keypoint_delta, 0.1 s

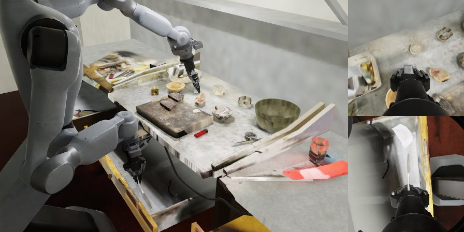R -146 884 1039, 10 99 5, -90 11 -43, 8. L 121 664 1502, 32 94 7, 23 -1 -97, 39. Camera 683, 0 48 88, 100 0 0

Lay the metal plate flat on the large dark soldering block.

R494470483503492537520495540 L491467497496501514509500482
